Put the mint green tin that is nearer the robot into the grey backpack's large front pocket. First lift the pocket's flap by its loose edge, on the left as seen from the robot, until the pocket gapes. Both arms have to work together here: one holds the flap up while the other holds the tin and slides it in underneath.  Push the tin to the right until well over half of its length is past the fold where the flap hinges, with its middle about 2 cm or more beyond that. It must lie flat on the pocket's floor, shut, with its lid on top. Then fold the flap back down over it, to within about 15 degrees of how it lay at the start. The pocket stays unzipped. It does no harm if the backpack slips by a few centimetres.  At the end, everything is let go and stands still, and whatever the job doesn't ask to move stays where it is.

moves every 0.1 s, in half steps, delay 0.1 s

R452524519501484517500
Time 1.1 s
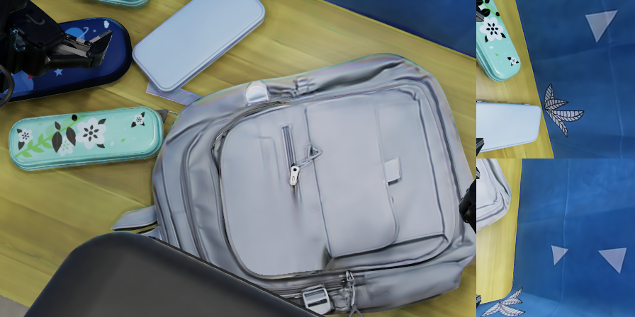C581 R578662272524558578596500471107e544657164 L452694333553558562576500435107e407653217

R402546536503466536500
R383560543501460543495
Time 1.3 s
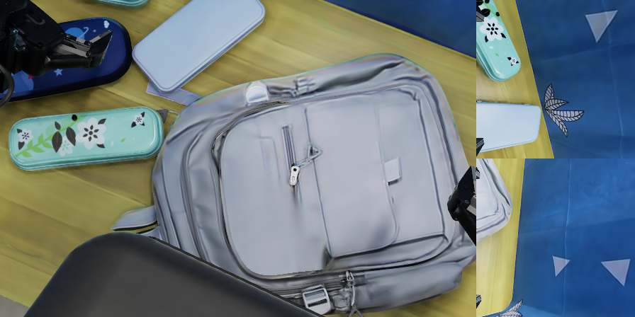C581 R571664275512559580597508479107e544657164 L452694333553558562576500435107e407653217

R387562541499460542495e538496503
R382552539501458543493e551496506
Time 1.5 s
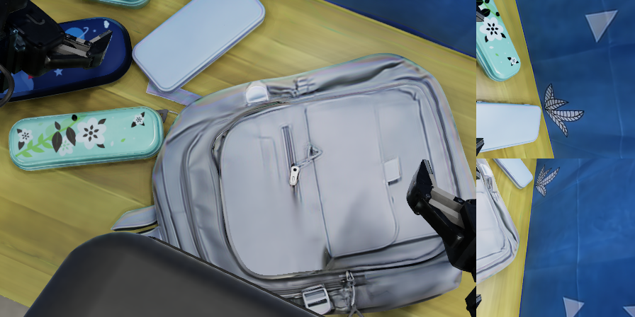C581 R558670279491558581597524494105e545657164 L452694333553558562576500435107e407653217

R386546533503458542495
R374534527506454548493
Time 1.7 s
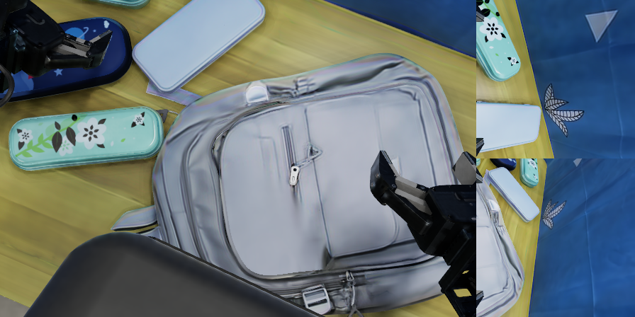C581 R546674283470554579592539508101e550656165 L452694333553558562576500435107e407653217

R371528524507454550495
R376516522509452546491
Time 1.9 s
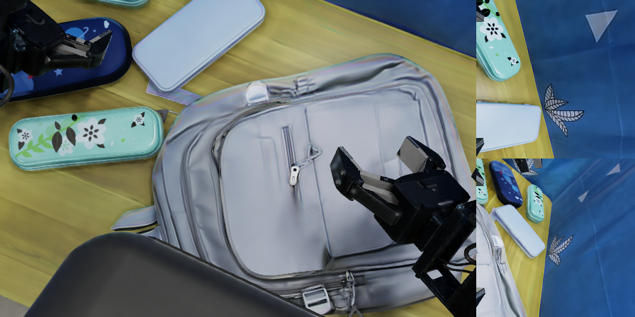C581 R532677285448544573581554524097e552657167 L452694333553558562576500435107e407653217

R376506517513450545494e540504557
R391502515519444533488e547502573
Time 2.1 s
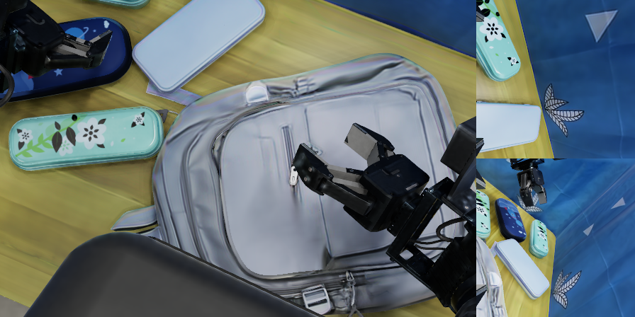C581 R519677287429530564564565540092e555657172 L452694333553558562576500435107e407653217

R403504514524440524491
R422506517528440505486
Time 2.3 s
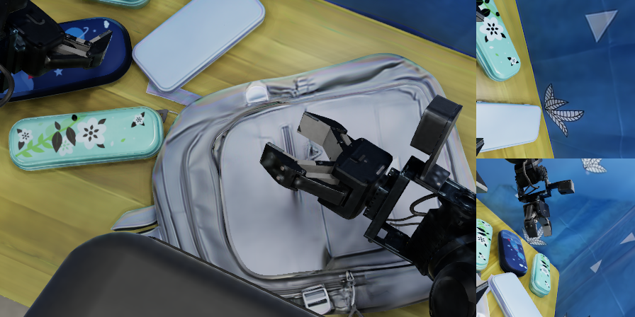C581 R508677288415516550546568557086e559657179 L452694333553558562576500435107e407653217

R435510516533442490491
R453512512535444476488
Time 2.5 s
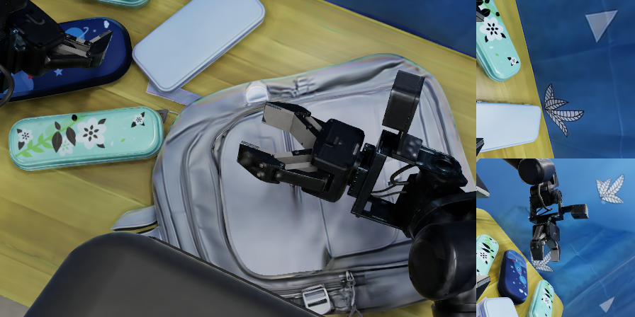C581 R500678288406511532532562572078e563657189 L452694333553558562576500435107e407653217

R465520511536448467492
R476522510537452460489
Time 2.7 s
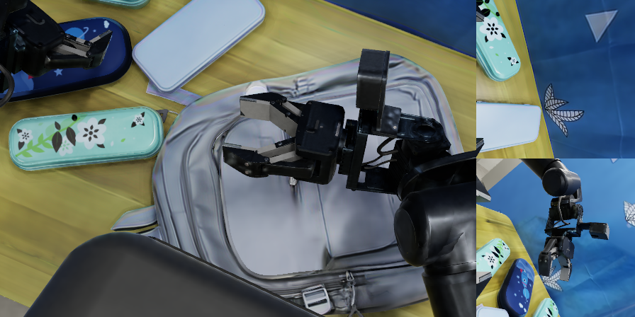C581 R496680289403517515522550584071e566655199 L452694333553558562576500435107e407653217

R484524507536454458493
R491524504536454458494
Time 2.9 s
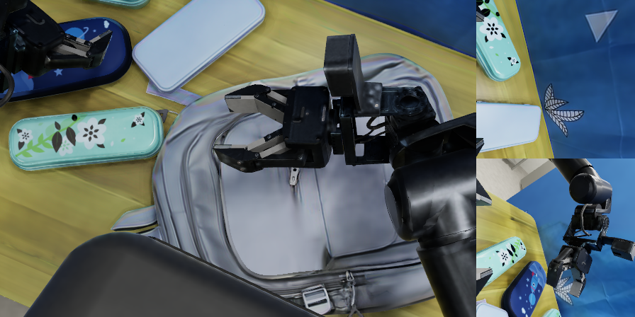C581 R494683289405530502513536592065e568653207 L452694333553558562576500435107e407653217

R495526502535454456500
R499528503537456455500
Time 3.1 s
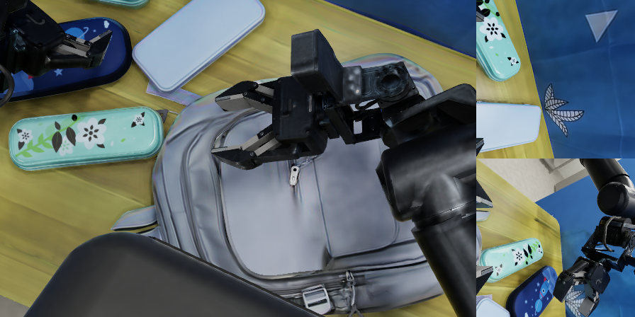C581 R493687289411545492502523597062e570650213 L452694333553558562576500435107e407653217

R503528501537456455500
R506530499535456456500
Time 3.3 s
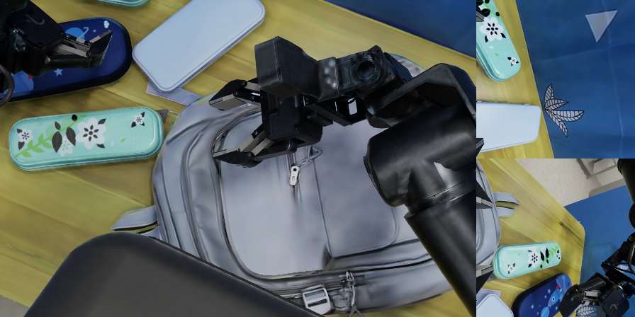C581 R493690288421560485489510599061e571647219 L452694333553558562576500435107e407653217

R509528500535454456500
R511526500533454457500e509460551
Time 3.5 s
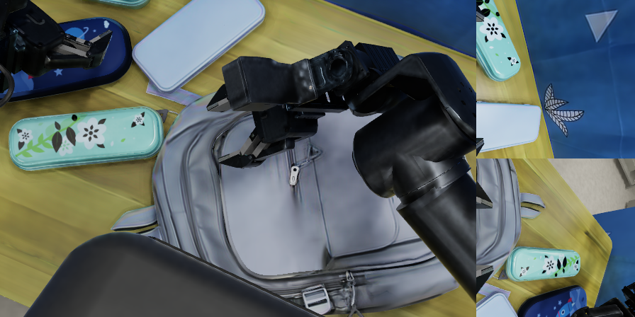C581 R494694288434573482475501597061e572644223 L452694333553558562576500435107e407653217

R512524497533454457500
R513524499535452456500
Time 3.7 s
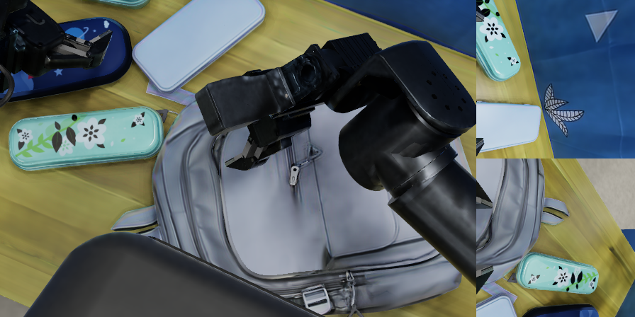C581 R496697288449584482460495591061e573640228 L452694333553558562576500435107e407653217

R512524497533450457500
R510522493532450460500
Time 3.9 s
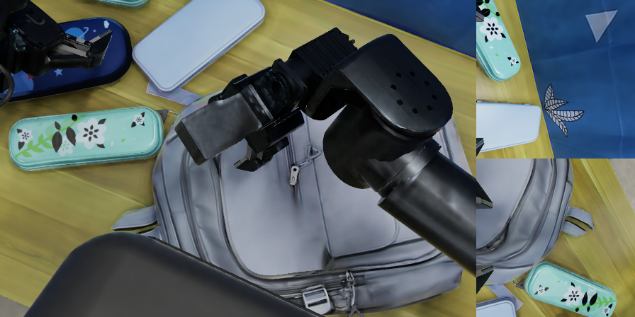C581 R498700288466593486444492582061e573637232 L452694333553558562576500435107e407653217

R509520492532448460500
R508520488531448460500
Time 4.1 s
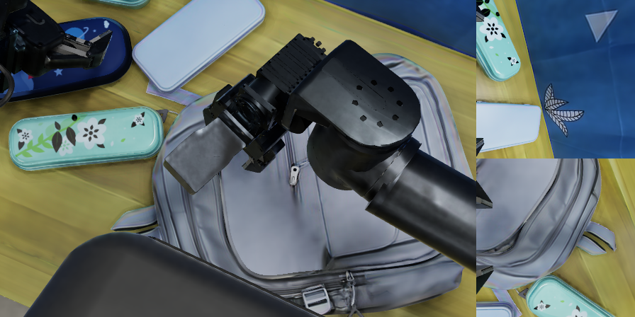C581 R499703287482598493429492570061e573635235 L452694333553558562576500435107e407653217

R507520486530446463500
R505520482530446463500
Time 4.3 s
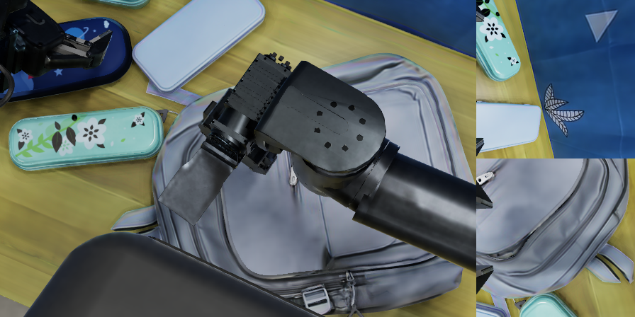C581 R500705286496600502417496555061e572633238 L452694333553558562576500435107e407653217

R505518481530446463500
R496516471527442466500
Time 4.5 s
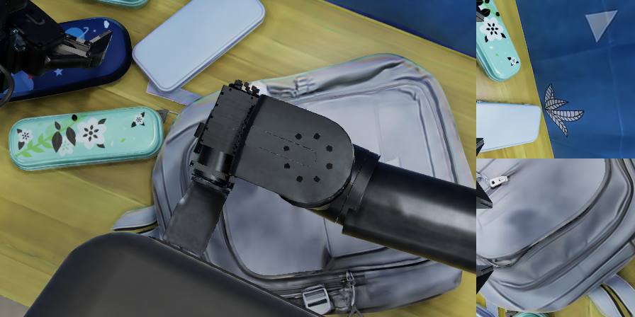C581 R501707285508599514408503538061e571631240 L452694333553558562576500435107e407653217

R495516465528442468500
R494516461528442468500
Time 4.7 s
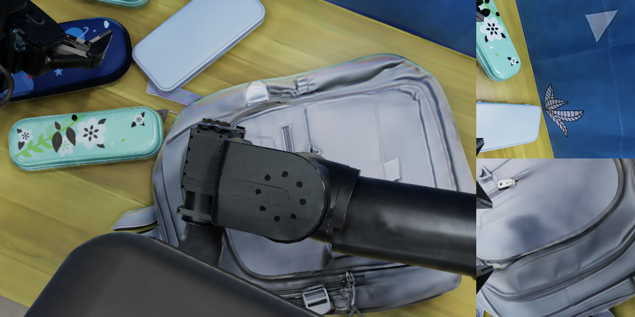C581 R501708283516595526403511520061e570630242 L452694333553558562576500435107e407653217

R492518458525440467500
R493510475513464481500e491508500
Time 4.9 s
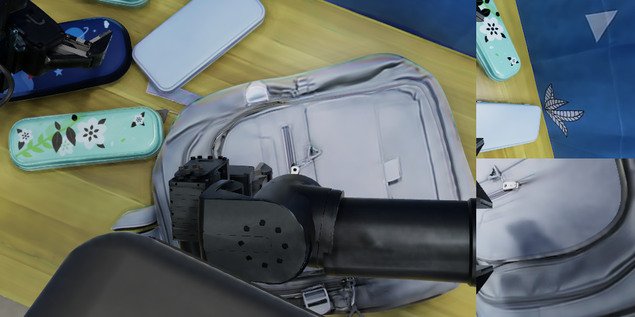C581 R501710279520590539402521501061e568629243 L452694333553558562576500435107e407653217

R497504488502488495500e499510492
hold
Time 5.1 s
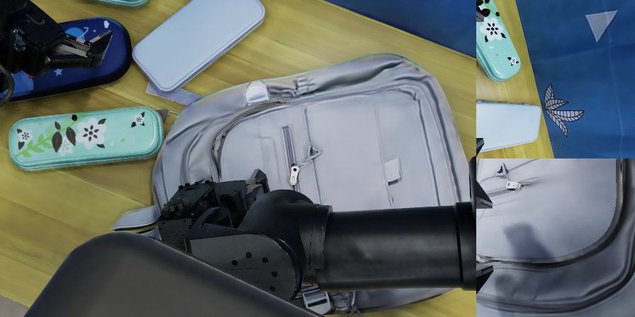C581 R500711277520587545404527491061e567629243 L452694333553558562576500435107e407653217

hold
hold
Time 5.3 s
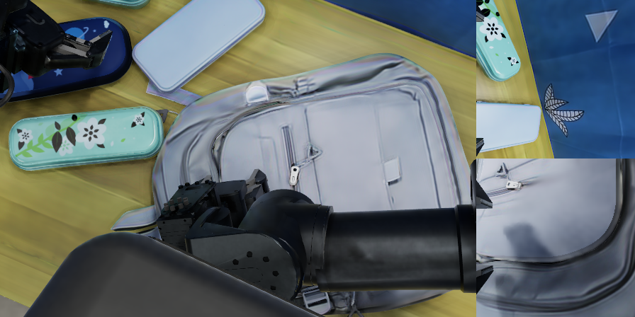C581 R500711277520587545404527491061e568630243 L452694333553558562576500435107e407653217

hold
R502506499
R502510499
R502512499
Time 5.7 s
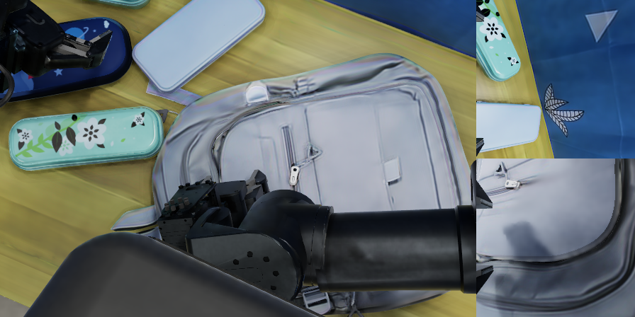C581 R500711277520587544404526491061e568630242 L452694333553558562576500435107e407653217

R501512497502502499500e499520483
R501512497e500522480
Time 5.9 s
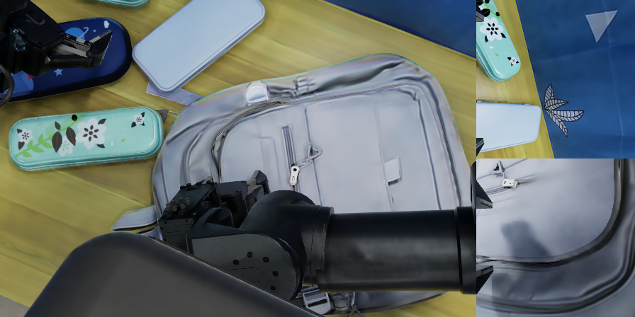C581 R500712277520587545404527492061e567631242 L452694333553558562576500435107e407653217

R502514495
R503512497
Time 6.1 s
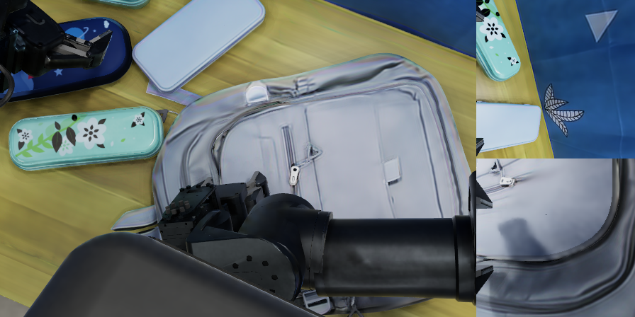C581 R500714276520587545404527492061e567633240 L452694333553558562576500435107e407653217

R502512499
R502512499
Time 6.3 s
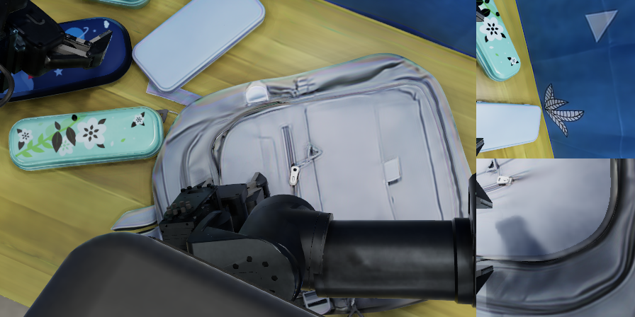C581 R500714276520587545404526492061e567634240 L452694333553558562576500435107e407653217

R502512499500502500500e499518483
R501512497e499522478
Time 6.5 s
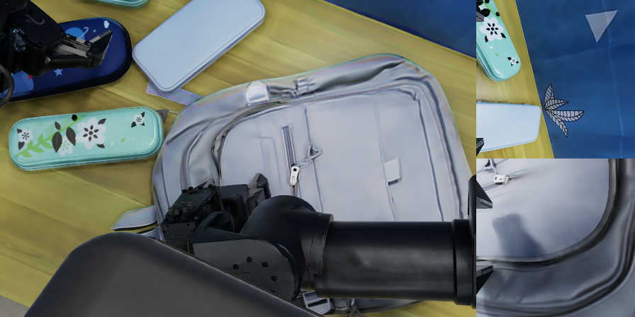C581 R501716277521587545404527492061e567634239 L452694333553558562576500435107e407653217

R502512495
R501510497
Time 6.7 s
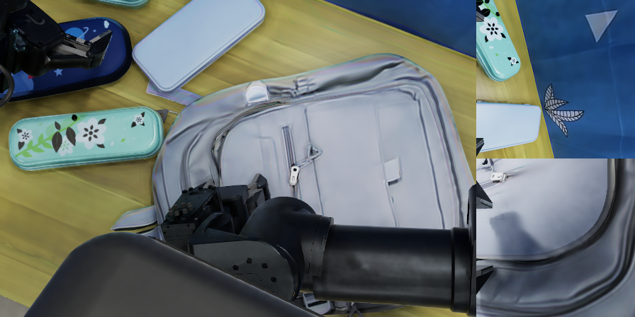C581 R501717276521587545404526493061e567636237 L452694333553558562576500435107e407653217

R500508500
R500500500
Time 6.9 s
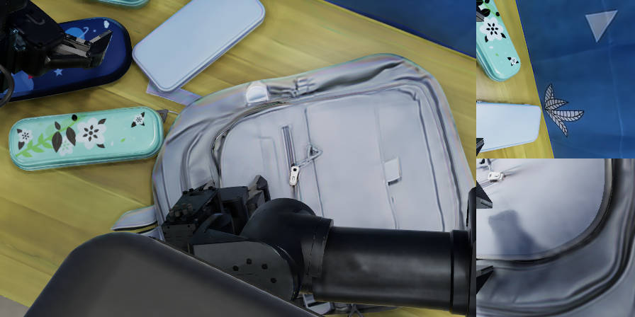C581 R501717276521587545404526493061e567637237 L452694333553558562576500435107e407653217

hold
hold
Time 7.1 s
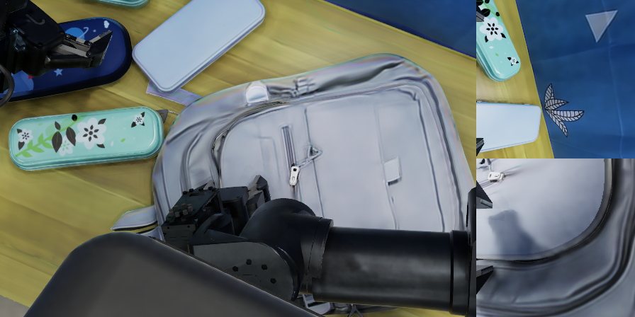C581 R501717276521587545404526493061e567637237 L452694333553558562576500435107e407653217

R502498499
R501496497
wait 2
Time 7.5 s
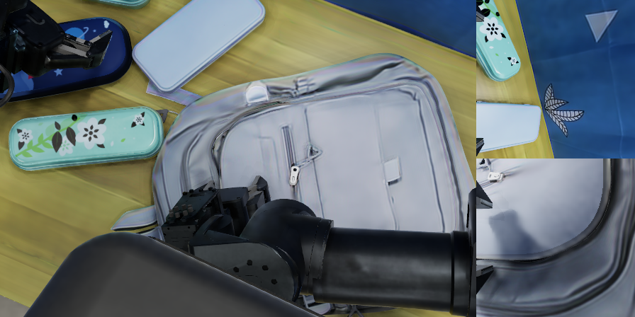C581 R501717276521587545404526493061e567637236 L452694333553558562576500435107e407653217

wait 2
R501502502
R501506502
R501508502
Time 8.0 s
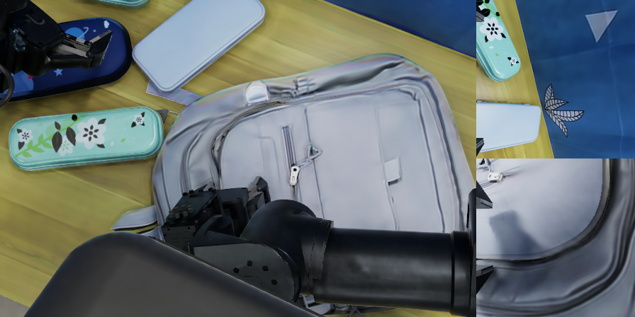C581 R501717276521587545404526493061e567637236 L452694333553558562576500435107e407653217

R501508502
R500500500
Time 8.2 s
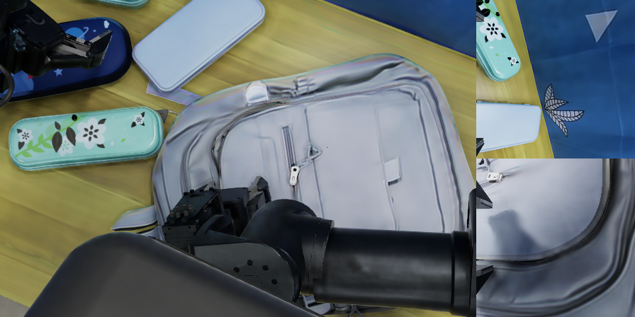C581 R501717276521587544404526493061e567637236 L452694333553558562576500435107e407653217

hold
hold
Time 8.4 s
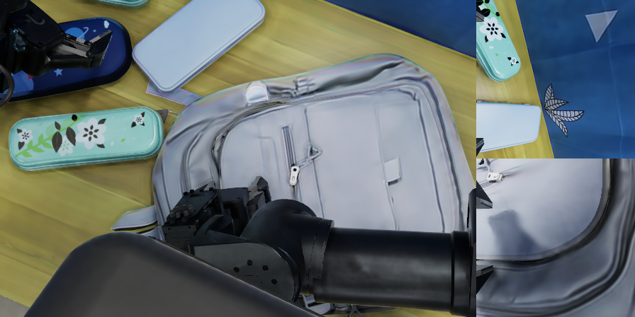C581 R501717276521587545404526493061e567637236 L452694333553558562576500435107e407653217

R500498500
R502496499
hold
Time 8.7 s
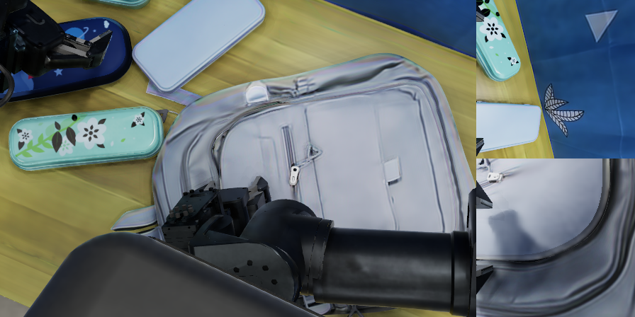C581 R501717275521587545404526493061e567637236 L452694333553558562576500435107e407653217

hold
hold
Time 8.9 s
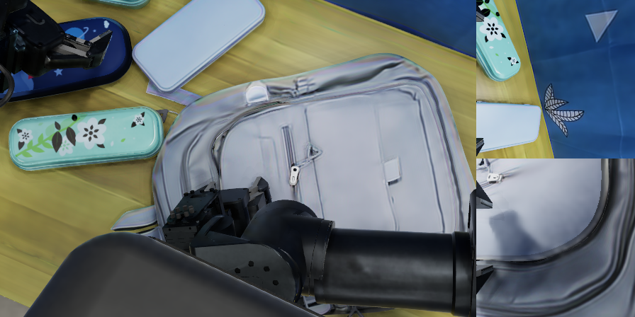C581 R501717275521587545404526493061e568637236 L452694333553558562576500435107e407653217

hold
R505498502 L486512478496512506500
R511498506 L472522456493524514500
R515500504 L459530446491530519500e413452501
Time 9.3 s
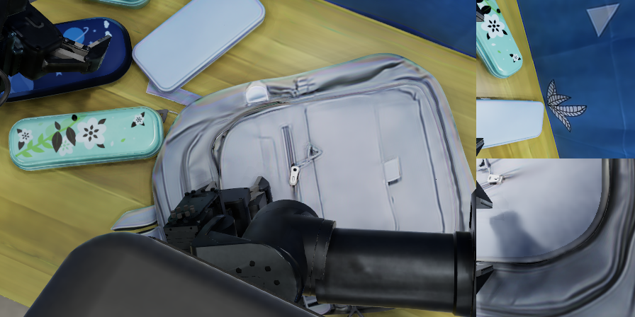C581 R502717276521587545404527493061e568636236 L451695330556560558572501430107e404651217

R515500504 L458532444491530519500e415448505
R516496502 L457532442489530520500
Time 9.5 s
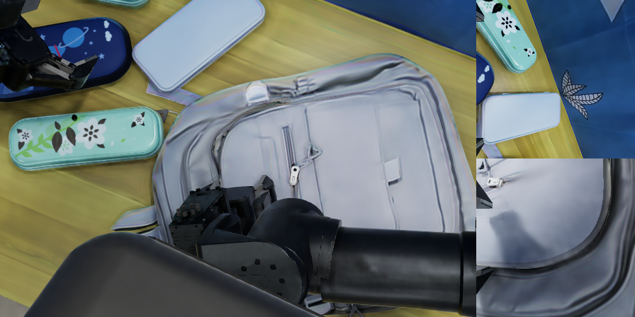C581 R503717276521587545404526493061e569636236 L448698325557565550564503423107e396647217

R519492503e516504486 L459532442489530520495
R517488504e516502486 L459530446491530519494
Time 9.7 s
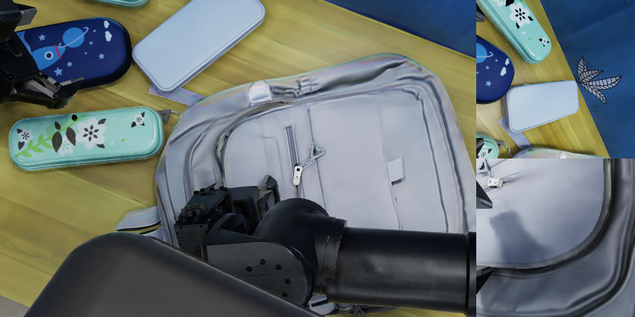C581 R504716276520587545404526493061e570636236 L444701319558570542555504417106e389642217

R516486502 L458532444490530517495
R513484501 L458532444490530517500
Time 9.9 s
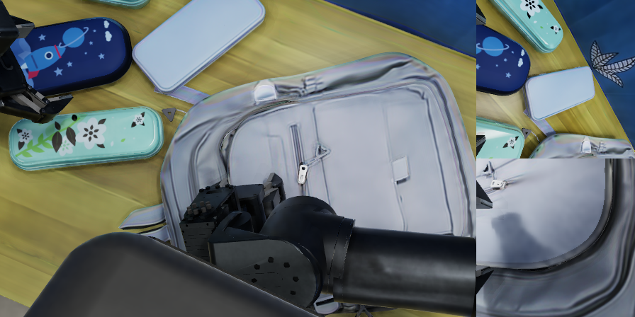C581 R506715276520587545404526493061e572636235 L440703314558575533545505411103e385638218

R516482502 L458530444491530519500
R495486502500502489500 L458530444491530519500
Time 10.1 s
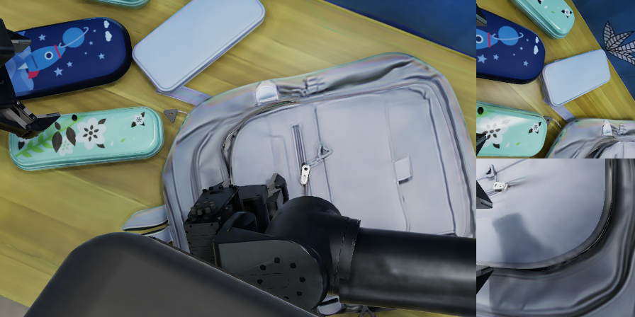C581 R507713276520587544404526493061e573635234 L437706308556579525535504407102e380634219

R476492500502502479500 L460530443490530517500
R469508498502498475500 L460530443488530518495
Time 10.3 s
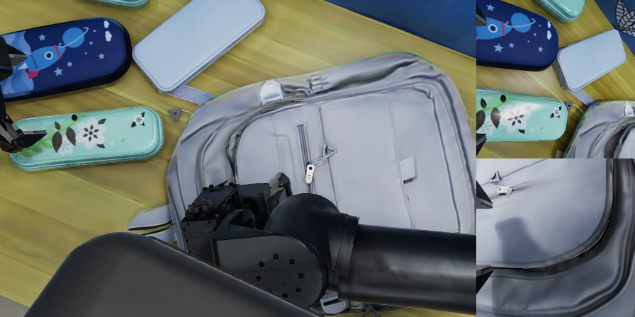C581 R507712277526586544405532495061e571635236 L433709303553583517525504403102e377630220

R480524494502498469500 L459530442488530518495
R507520497500498480500 L476518465494518511500
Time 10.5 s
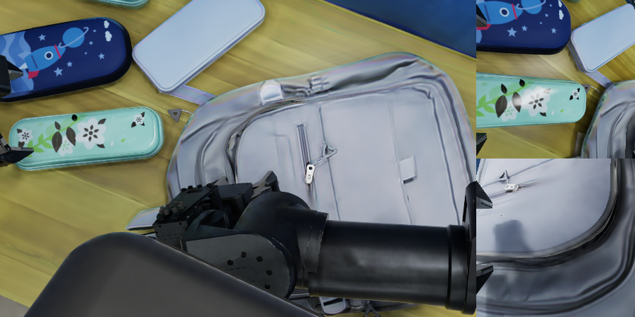C581 R505713277535582545409541495061e565637238 L429712298549587508514501401100e374626222

R523510498e511506486 L491508484497506503500
R530484504492504492500e514496496
